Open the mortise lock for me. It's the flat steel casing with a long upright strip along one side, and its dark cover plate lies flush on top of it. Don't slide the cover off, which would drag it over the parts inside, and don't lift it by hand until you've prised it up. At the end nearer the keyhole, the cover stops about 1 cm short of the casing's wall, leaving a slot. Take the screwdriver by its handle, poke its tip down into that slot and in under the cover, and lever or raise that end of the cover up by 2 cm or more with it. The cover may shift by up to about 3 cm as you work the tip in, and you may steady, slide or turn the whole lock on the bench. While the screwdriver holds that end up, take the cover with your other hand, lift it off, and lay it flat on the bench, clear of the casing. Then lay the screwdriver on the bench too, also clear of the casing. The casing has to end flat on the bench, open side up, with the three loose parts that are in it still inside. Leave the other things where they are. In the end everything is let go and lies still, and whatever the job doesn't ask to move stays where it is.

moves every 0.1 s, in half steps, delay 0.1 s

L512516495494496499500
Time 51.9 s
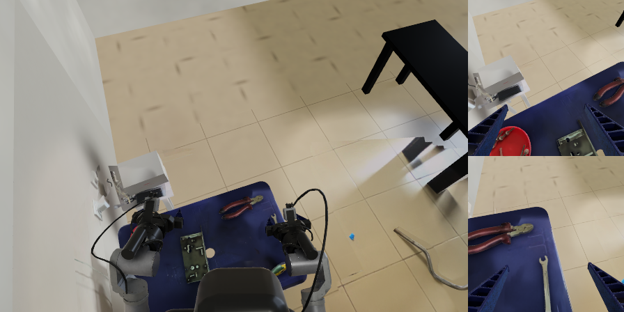C561 R550797349485561578599503517104e564759231 L440764347510559580599500488104e433760240

L523534488490492499500
L540548483486490499500e504500496
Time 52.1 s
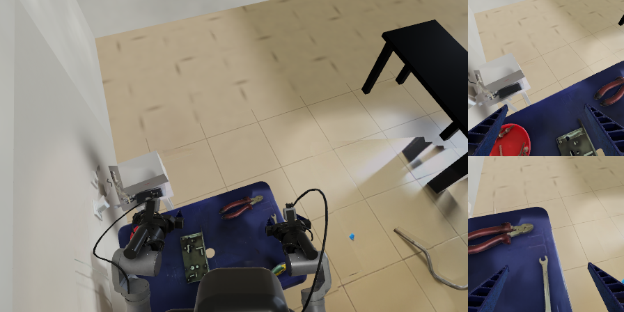C561 R550797349485561578599503517104e564759231 L441766346508561579600500490104e434760240

L544558480482486498500e496500498
L546562478482488500500
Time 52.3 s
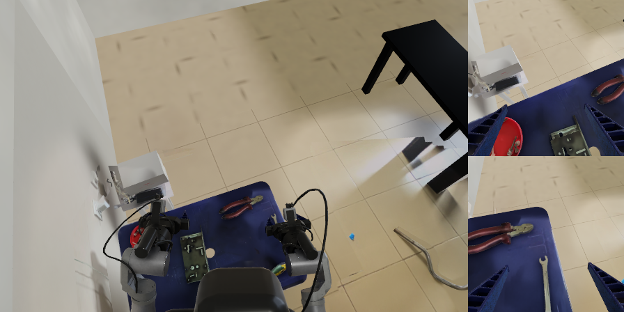C561 R550797349485561578599503517104e564759231 L445771344504565576600498496104e435760239

L533540487488494499500
L533540487488492499500e495498510
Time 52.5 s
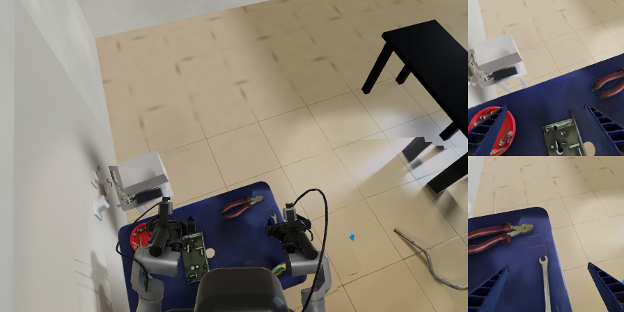C561 R550797349485561578599503517104e564759231 L449776343501569573600498500104e436760240

L536550483484486499500e495498516
L546560480482490500500
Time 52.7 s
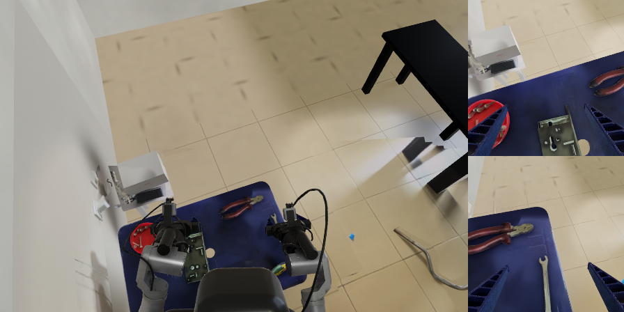C561 R550797349485561578599503517104e564759231 L451781341499572569600497505104e437760240

L533542487488492501500
L533542485486492499500e500498520
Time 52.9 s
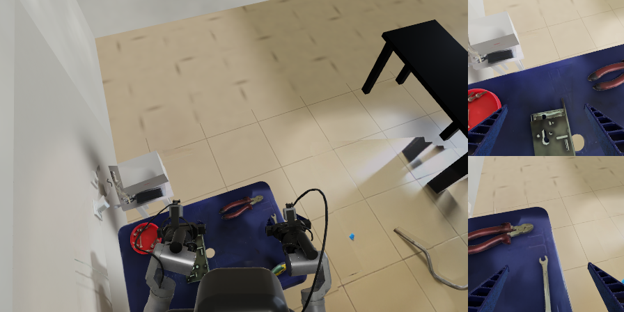C561 R550797349485561578599503517104e564759231 L455786339496576565600498508104e438760242

L538550483484488499500e496496528
L542558482482488500500
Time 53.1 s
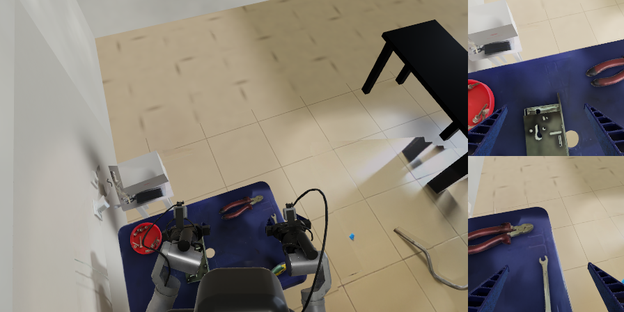C561 R550797349485561578599503517104e564759231 L459791338494579561599497513104e439760243

L531540487488492501500
L525540494490494499500e496496524
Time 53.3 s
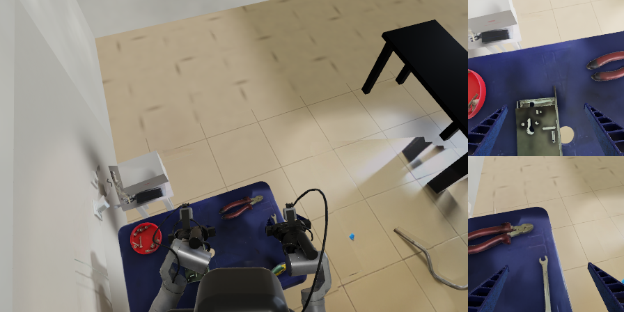C561 R550797349485561578599503517104e564759231 L463796336492582556599498517104e440760246

L518544498490492499500e485494529
L514544499492494503500
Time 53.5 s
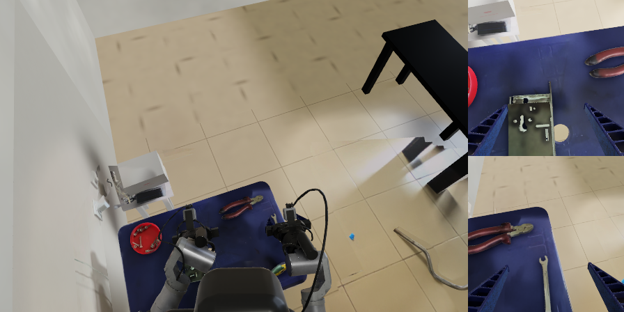C561 R550797349485561578599503517104e564759231 L465800335491584553598498520104e441759248

L514536499494496501500
L514528499494496499500e488494525
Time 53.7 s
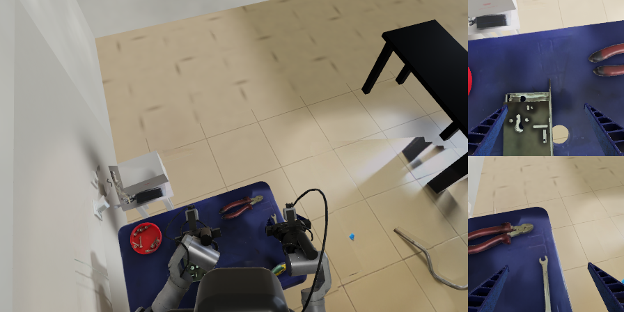C561 R550797349485561578599503517104e564759231 L466804335489586551598499522104e440759250

L508514501e471490530
L497510506
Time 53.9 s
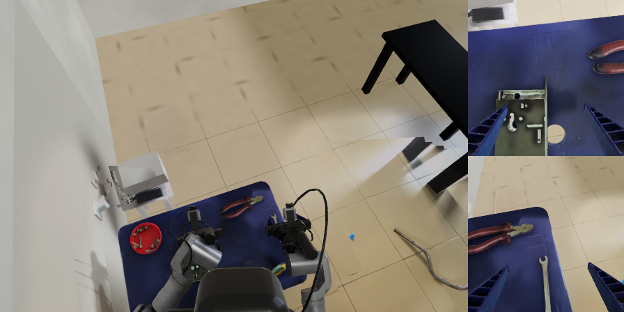C561 R550797349485561578599503517104e564759231 L468807335489587549597499524104e440759252

L499514508
L497514508e478492520
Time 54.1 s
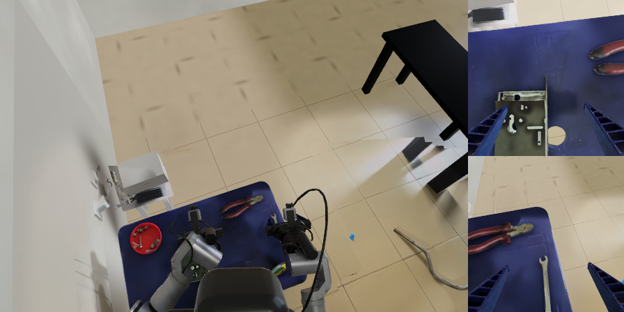C561 R550797349485561578599503517104e564759231 L468808335489587549597499524104e437758254

L499512506e472488526
L497510508
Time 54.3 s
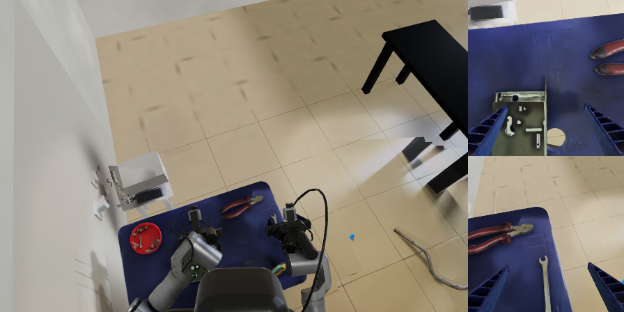C561 R550797349485561578599503517104e564759231 L468809336489587548597499524104e436757255

L499510506
L497510506
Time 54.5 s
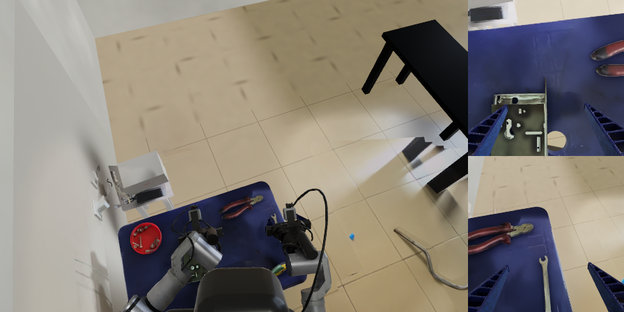C561 R550797349485561578599503517104e564759231 L468810336489587549597499524104e434757256

L497508506e482490521
L498504504e482490519
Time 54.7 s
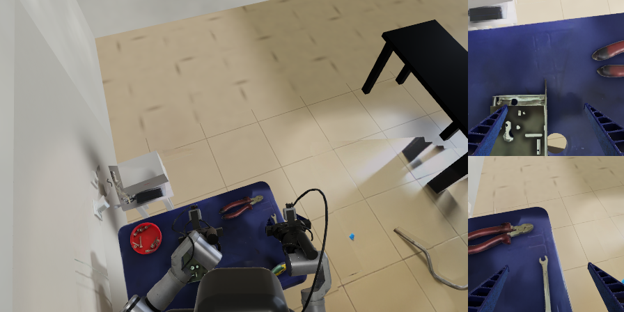C561 R550797349485561578599503517104e564759231 L468811337489587548597499524104e434756257

L498498504
hold
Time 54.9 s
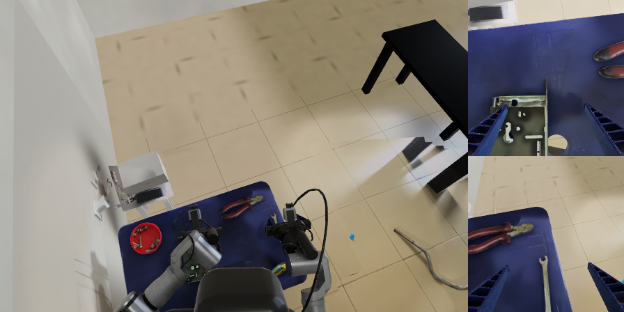C561 R550797349485561578599503517104e564759231 L467812337489587549597499524104e432755258

hold
hold
L497508506500500500481
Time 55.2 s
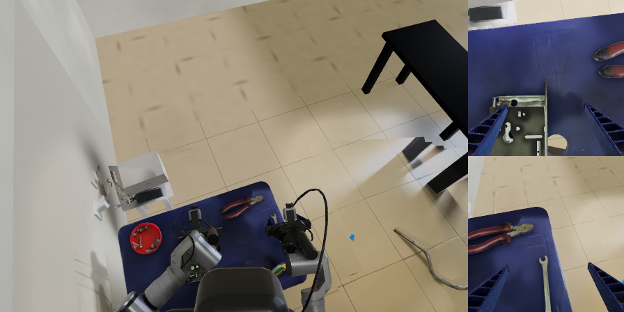C561 R550797349485561578599503517104e564759231 L468812337489587549597499524104e432755259

L497516510500500500481
Re534494503 L495524514500498500461
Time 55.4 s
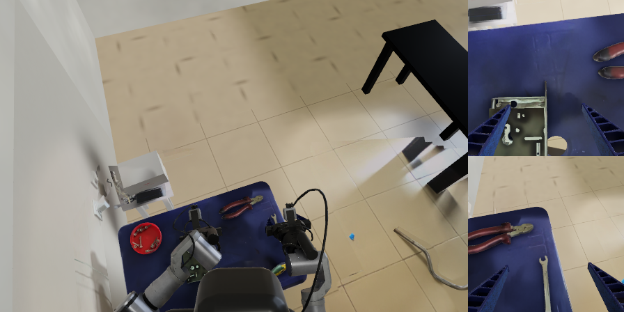C561 R550797349485561578599503517104e565758231 L467813338489587549597499523091e432755259

Re546492504 L496528518500498500471e492490519
L494530520498500500460e492488523
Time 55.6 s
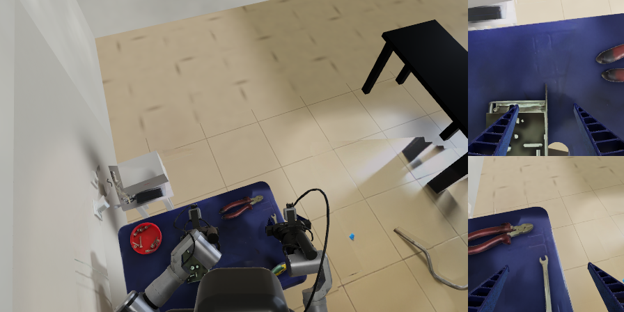C561 R550798349485561578599503516104e567758231 L467815339489587549597499524067e432755260

L490530519500502502472
Re540490506 L492530517500500502475
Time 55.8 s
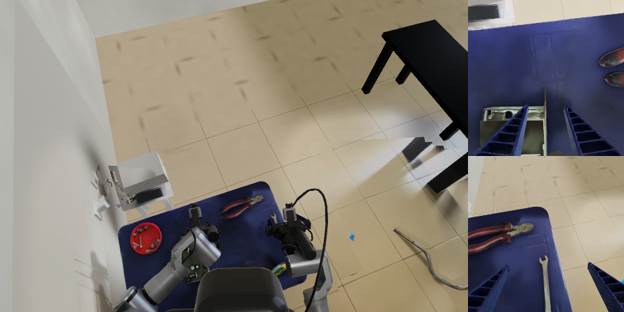C561 R550797349485561578599503517104e569758232 L467818342489587549597499524042e431754262

Re549488508 L495530516500498500488
L499516510500500500472
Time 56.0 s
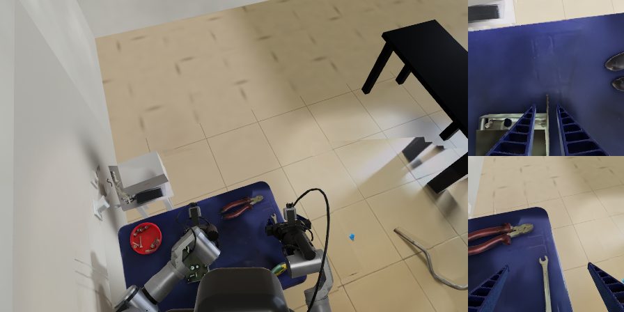C561 R550797349485561578599503516104e571757232 L466821343488587549597500524027e432754263

L498506502500500500476e493494509
L502500500500500500489e493494509
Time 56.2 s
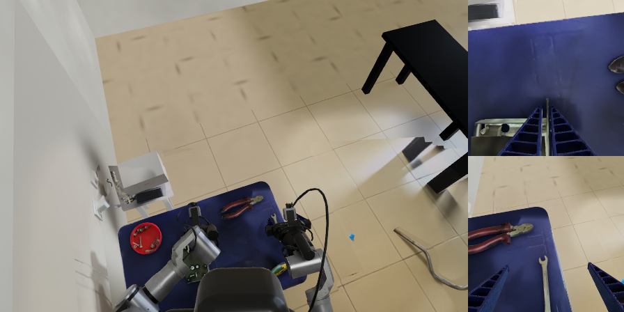C561 R550797349485561578599502517104e573757232 L466822344488587548597500524008e432754263

hold
hold
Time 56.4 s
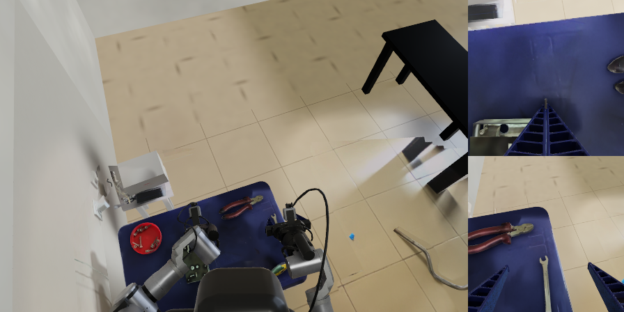C561 R550797349485561578599503517104e574757232 L466822344488587549597500524003e431753264

hold
R499502494500494498500 L510500499500506500498
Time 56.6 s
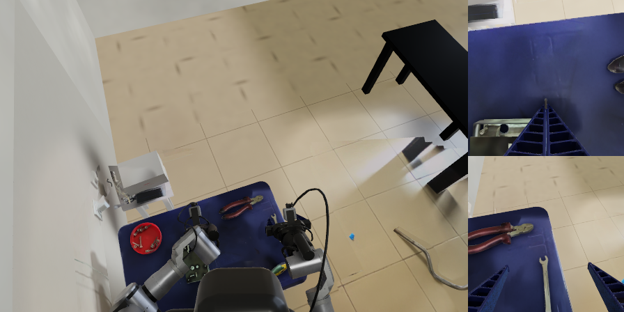C561 R550797349485561578599503517104e574756233 L466822344488587549597500524003e431753264

R497502490498488496500 L522500498500514500498
R496506478497478494500 L539500495500526500498
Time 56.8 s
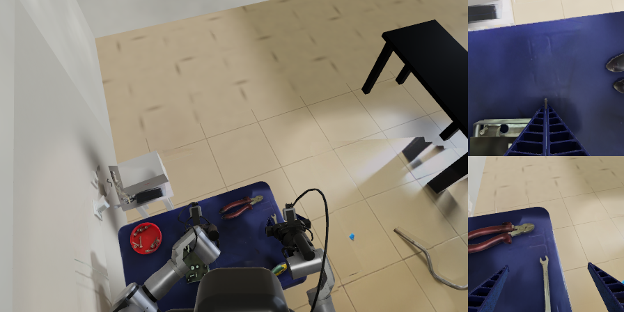C561 R549797348483561578598502520104e576756233 L467822344490587549598500521003e431753264

R495508469495470490500 L549500492500532500498
R497512464495466488500 L555500487500536500498
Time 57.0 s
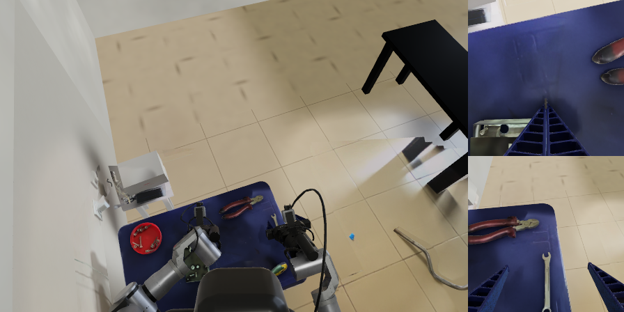C561 R549798346478562575596500528104e581754233 L471822344494587550599500511003e431753264

R493510463495466490500 L560500483500538500498
R493510461495466490500 L558500479500538500498
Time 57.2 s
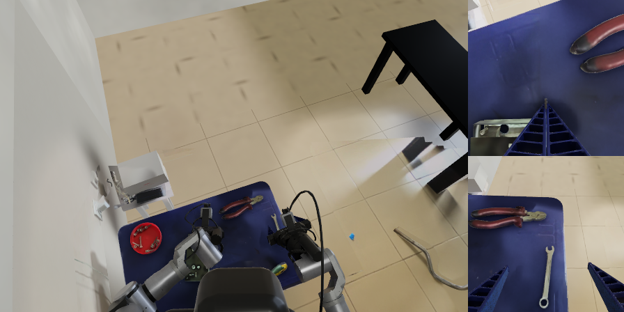C561 R548799342471565571591496540104e588751233 L477822342501587550600500498003e430752265

R493510463495466490500 L556500475500538498498e485490513
R493512463495466488500 L553500471500540500498e483490511
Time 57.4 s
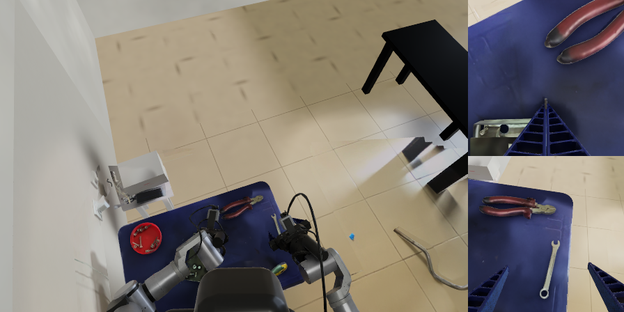C561 R547800339465567566585494552104e594747233 L483822340508587549599500484003e430752266

R495510465495466488500 L551500468500540500498
R493510465495464490500e550456524 L552500462500538500498
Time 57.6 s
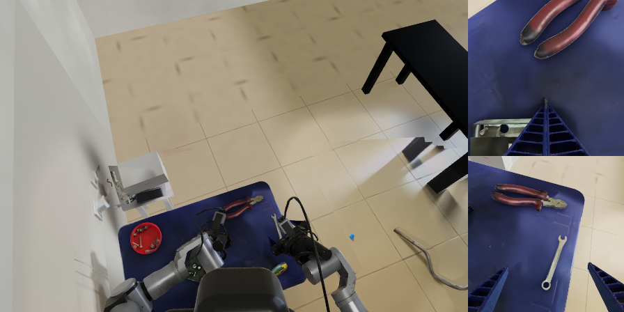C561 R547801335460569560578491562104e599743235 L488822337515587547595500470003e428751267

R495510465495466490500 L546500462500538500498
R495510465495466488500 L544500456500540500498
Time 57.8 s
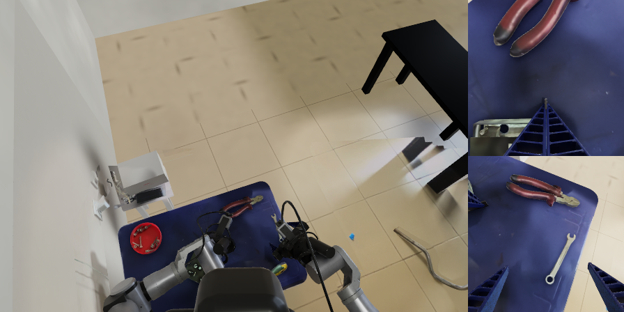C561 R546801332455572553569489572104e604739237 L494822333522587545590500457003e427750267

R495510465495466488500 L540500455500540500498
R497512466493466487500 L539500449500540500498
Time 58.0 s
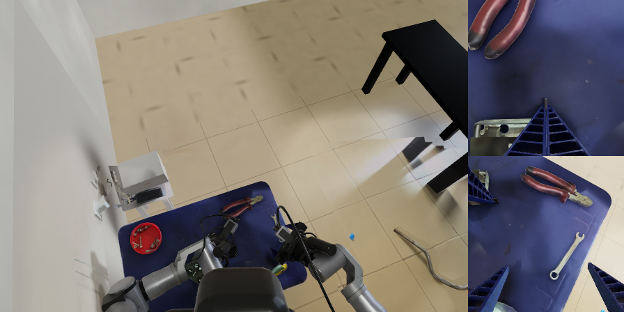C561 R545802328452575547558487580104e607735240 L498822329528587541583500444003e426750267

R495512463493466487500 L535500449500538500498
R495510465495466490500 L529500448500538500498
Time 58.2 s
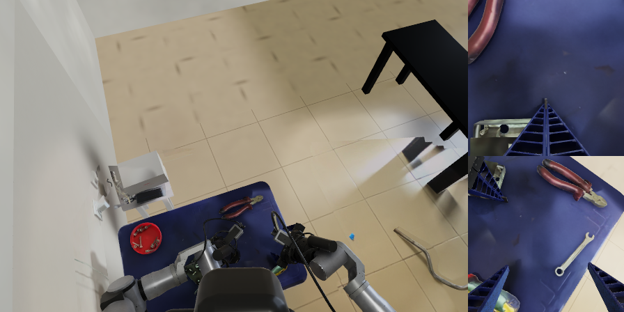C561 R545803325450578539547487587104e610732243 L502822324533587537574500433003e424749268

R497510468495470492500 L522500452500534500498
R500508478497480492500 L513500465500522500498
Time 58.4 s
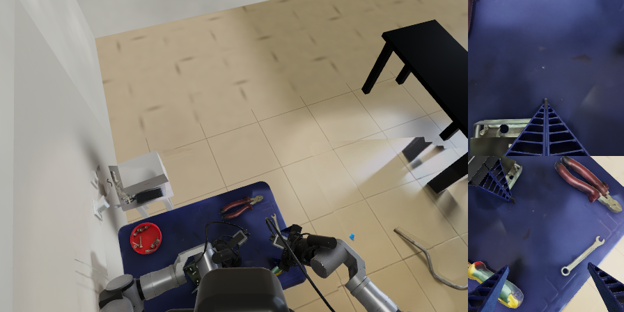C561 R544804321449580531536487592104e611730245 L505822319538587532565500424003e423748269

R500506482497484494500 L511500471500518500498
R498504482497482494500 L508500473500518500498
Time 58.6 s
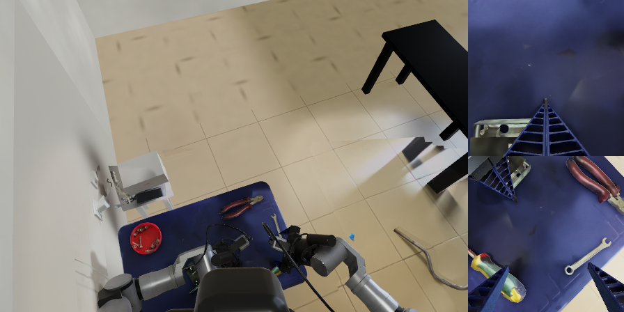C561 R544804320449581528531487594104e612729246 L506822316540587530560500420003e422748269

R499504484497484494500 L506500476500516500498
R499504486496488496500 L506500482500512500498
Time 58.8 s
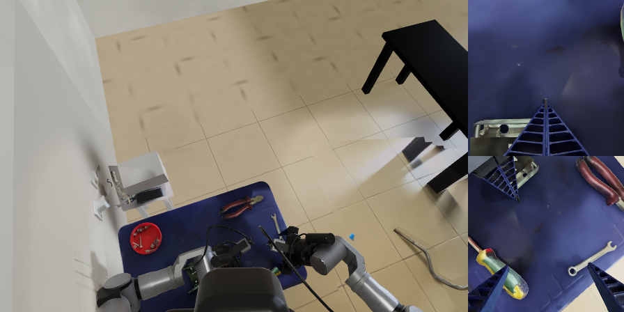C561 R543805318449582524524487596104e612728248 L507822314542587527555500416003e421747269

R501504488498492498500 L503500486500510500498e498502496
R503504492498494498500 L503500486500508500498
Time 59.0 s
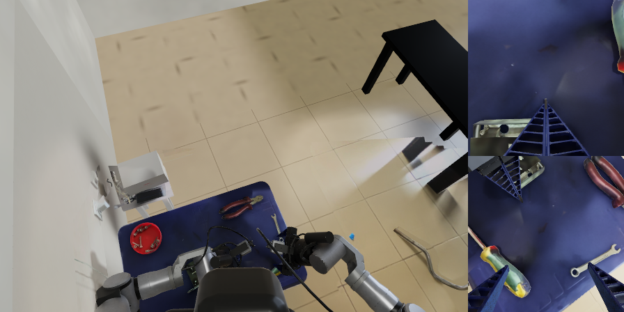C561 R543805317449583521519487597104e612728249 L508822312543587525550500413003e421747269

R501504492498494498500 L503500486498506500498
R501504492498494496500 L503500484498508500498
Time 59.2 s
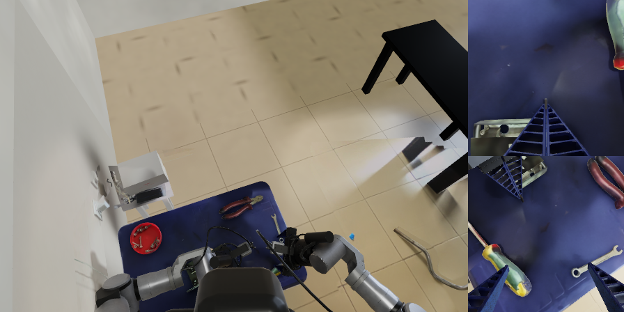C561 R543805316449584519516487598104e612728250 L508822311544587524548500412003e420747269

R503504490498494496500e507484515 L503500486500508500498
R501502494e509482515 L501500490500506500498
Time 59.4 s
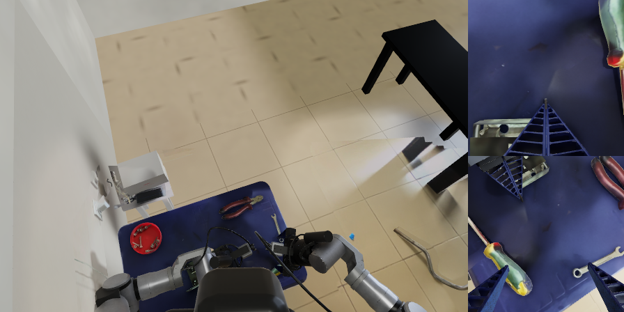C561 R543806315449584518514488598104e612727250 L509822309544587522545500411003e420747269

L501500494
hold
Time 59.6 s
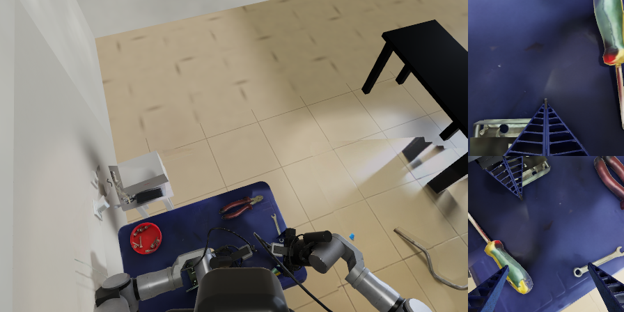C561 R543806315450585517513488598104e613726252 L509822308545587522544500410003e420747269

hold
hold
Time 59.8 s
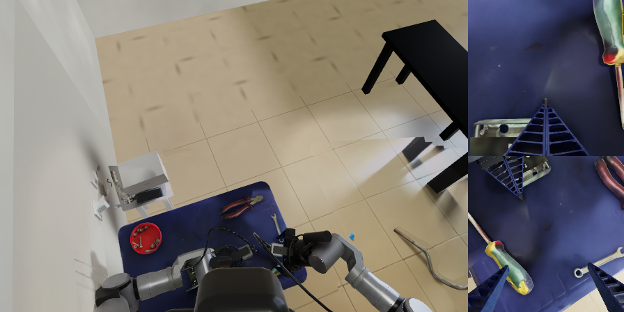C561 R543806315450585517513488598104e613725252 L509822308545587521544500410003e420747269

L500500498500502500519
L500500500500500500519
L500500500500500500514
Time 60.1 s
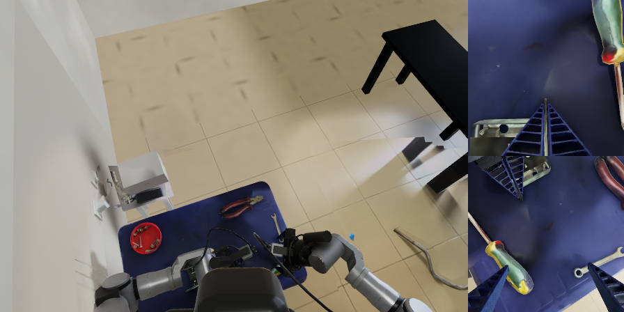C561 R543806315450585517513488598104e613725252 L509822308545587521543500410013e420746269

hold
hold
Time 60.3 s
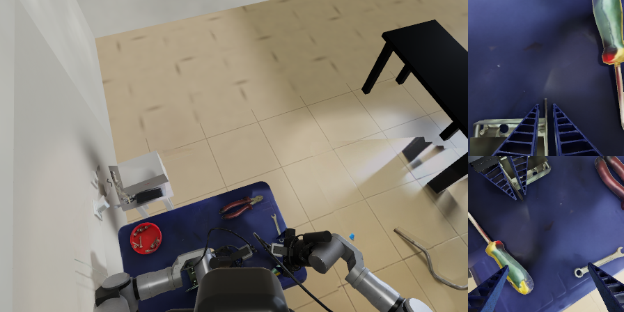C561 R543806315450585517513488598104e613725252 L509822308545587521543500410020e420746269

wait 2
R501502494498494498500 L498490500500500500510
R499502490498488498500 L496480498500500500510
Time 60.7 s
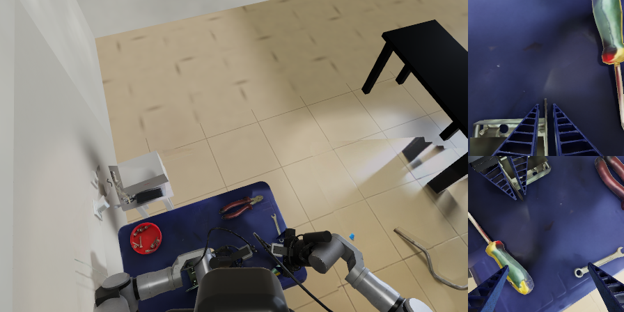C561 R543806314450585516512488599104e613725252 L509822308545587521543500410022e420746269

R500508482497478494494 L492460499500500500527
R498512472497470490494 L488446497500500500522
